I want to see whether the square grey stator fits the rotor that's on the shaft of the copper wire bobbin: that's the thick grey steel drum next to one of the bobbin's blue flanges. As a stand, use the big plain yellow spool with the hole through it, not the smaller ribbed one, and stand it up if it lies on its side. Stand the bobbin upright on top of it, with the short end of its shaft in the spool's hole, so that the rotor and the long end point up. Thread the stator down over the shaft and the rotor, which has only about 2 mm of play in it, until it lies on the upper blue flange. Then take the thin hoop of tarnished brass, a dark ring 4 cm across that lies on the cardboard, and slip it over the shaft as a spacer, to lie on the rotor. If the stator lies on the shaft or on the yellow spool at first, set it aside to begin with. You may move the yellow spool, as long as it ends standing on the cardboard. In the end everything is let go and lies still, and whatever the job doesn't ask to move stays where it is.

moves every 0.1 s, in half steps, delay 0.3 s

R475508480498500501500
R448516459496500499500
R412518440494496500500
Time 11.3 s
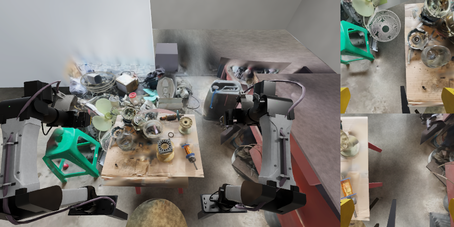C551 R581634347502588547600498500094 L402631345500588548600500500094

R392512429496496499500
R382516436500498500500
R380522445502500501500
R382532451507506502500
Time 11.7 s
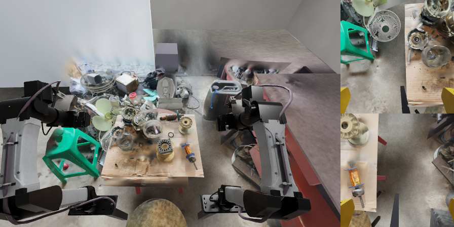C551 R563638338496591542599499512094 L402631345500588548600500500094

R383536457513510502500
R382548465519514501500
R382558472521516500500
R384566481530518502500
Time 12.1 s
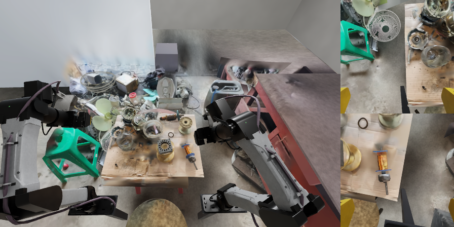C551 R542644328492591540597498523094 L402631345500588548600500500094

R387568489535518505500
R396568501544516508500
R404568513551514512500
R433564528545510506500
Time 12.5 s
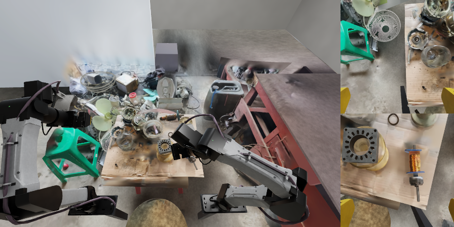C551 R518657322490586549596496527094 L402631345500588548600500500094

R459556537539508499500
R482524545527508500500
R491502542520508503500
R498488530513506502500
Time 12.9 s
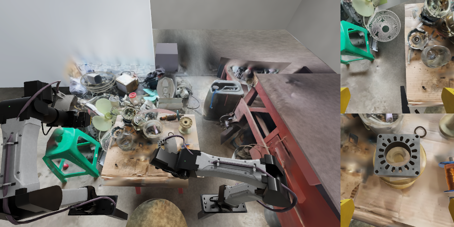C551 R501671324484574566597499524094 L402631345500588548600500500094

R504490522510504499500
R506494515508504498500
R506494513508504498500
R506494513508504498500
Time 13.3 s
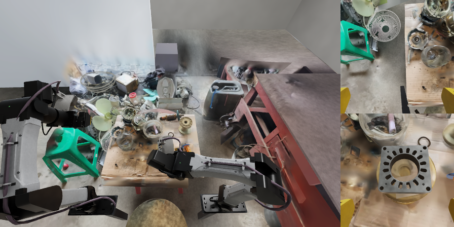C551 R499672327483570570597500523094 L402631345500588548600500500094

R506494513508504498500
R505496511506504498500
R504498505
hold
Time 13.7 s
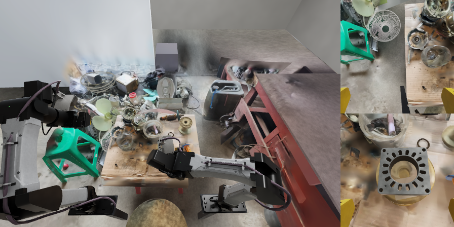C551 R499671327484568571597499522094 L402631345500588548600500500094

hold
hold
hold
R495518520499500498500
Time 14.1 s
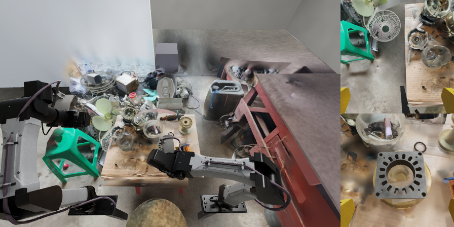C551 R500671328485567573598498521094 L402631345500588548600500500094

R493536542498502494500
R497552553499500490500
R495556549497498490500
R493544533498494492500
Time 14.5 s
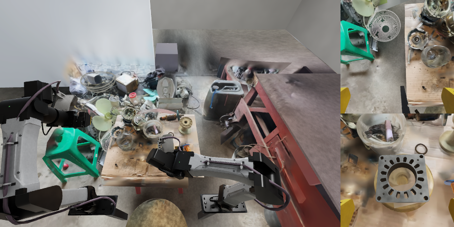C551 R499674333487566574598499518094 L402631345500588548600500500094

R489532520496492495500
R489518505496492495500
R493510498495494497500
R493506496496494499500
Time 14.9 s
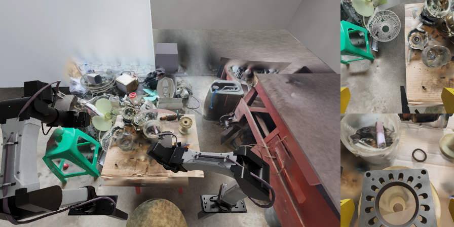C551 R498680340489565575598496518094 L402631345500588548600500500094

R493502498
R495502497
R495502497
R495500497
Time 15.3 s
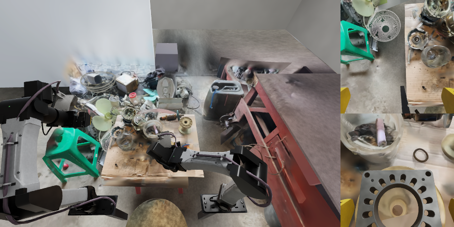C551 R498681340489566575598494519094 L402631345500588548600500500094

R495500497
R498498499501500502460
R498498501501500502460
R498498501501500502460
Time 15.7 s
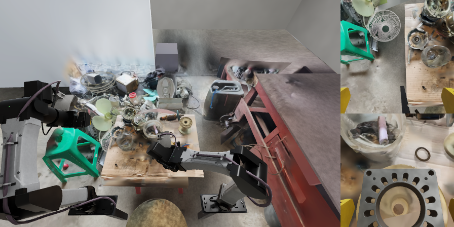C551 R498681340488567573598494521094 L402631345500588548600500500094

R500498500501500502460
R500498500501500502460
R486434502508502512490
R472372504513504523490
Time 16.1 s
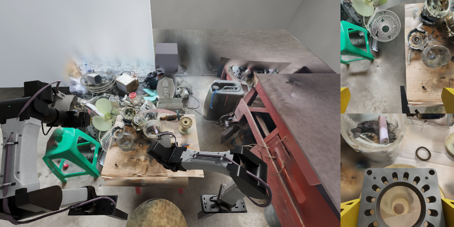C551 R498681340488567573598494521073 L402631345500588548600500500094

R450354500512504519490
R423346501516506520490
R398364492521516521490
R392404486520526513490
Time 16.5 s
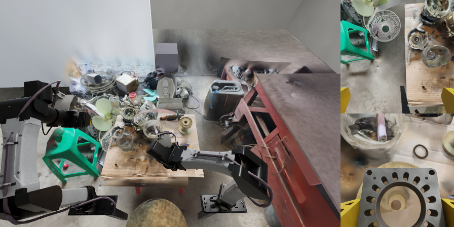C551 R498677339490570571597492521073 L402631345500588548600500500094

R393458483520536511490
R394484485523540516490
R405512496524538526490
R416534505522534533490
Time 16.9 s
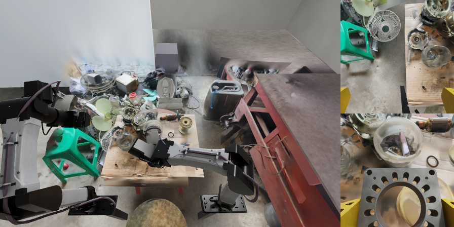C551 R481667334495569572598489518073 L402631345500588548600500500094

R452564508514524527490
R476584503507514519490
R498578499505506511490
R508576498502502501490
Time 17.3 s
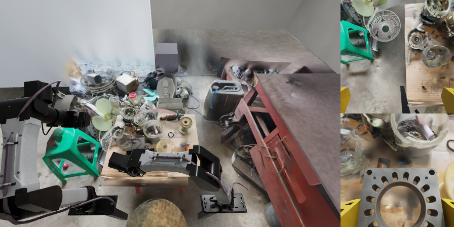C551 R468682332501568573600496503073 L402631345500588548600500500094

R507556502
R502536506508502500490
R506524507510502497490
R509522508511502495490
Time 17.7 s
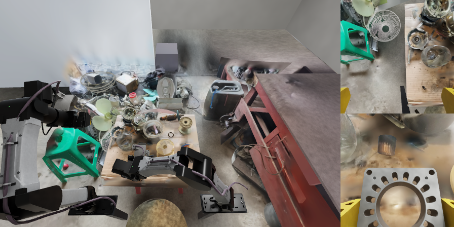C551 R467699330498571571600500502073 L402631345500588548600500500094

R509508508511502495490
R508504506509502495490
R507504504507502494490
R507504504507502494490
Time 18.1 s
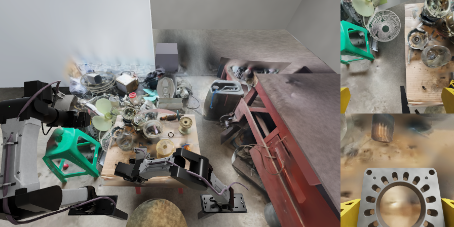C551 R467703331498570571600501503073 L402631345500588548600500500094

R507504504507502494490
R507504504507502494490
R507504502505502496490
R504502501
hold
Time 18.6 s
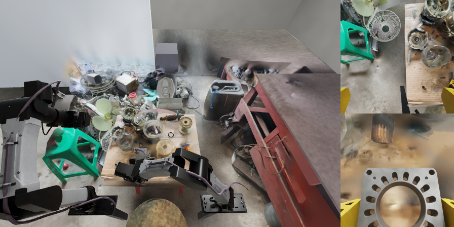C551 R468704331499569573600499503073 L402631345500588548600500500094

hold
hold
hold
hold
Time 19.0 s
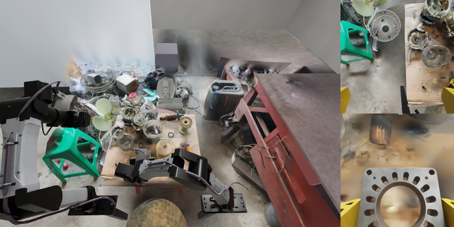C551 R468704331499568574600498502073 L402631345500588548600500500094

R502500499500502500519
R502500499500500500519
R500500500500500500517
hold
hold
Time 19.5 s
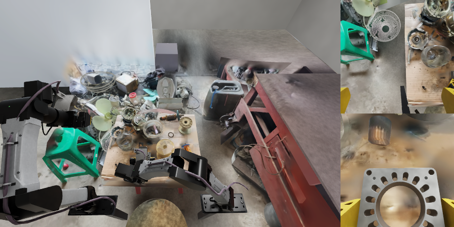C551 R469704331500567574600499501090 L402631345500588548600500500094

hold
R490464480501500504500
R481426462501500510500
R480404445502500514500
R477386436504498522500
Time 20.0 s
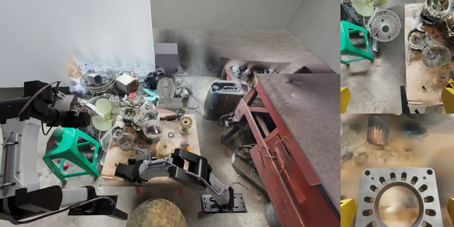C551 R470704331502568574600497501091 L402631345500588548600500500094

R510392435504498515474
R544408437504498505474
R569420443502496499488
R582430445501492496500
